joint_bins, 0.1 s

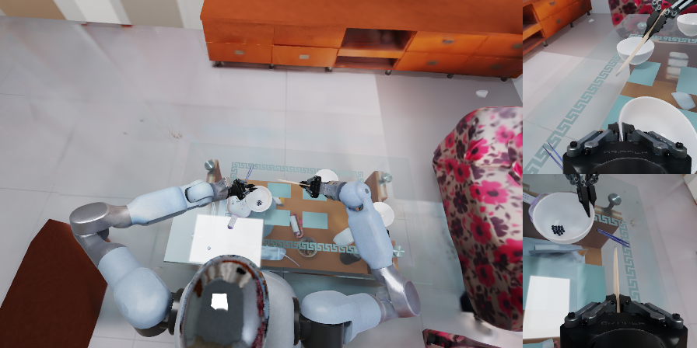R joints -39 37 12 102 -2 -14 -63, 516 -200 161, 41 55 -73, 90 -10 43, 5. L joints -8 -39 65 -105 -59 18 5, 497 -8 124, 40 -69 -61, -90 -41 -12, 7. Camera 46 -43 1226, 43 1 -90, 8 -100 2

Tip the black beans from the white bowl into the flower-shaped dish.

128 128 128 128 128 128 128 0 126 135 130 132 137 118 136 0
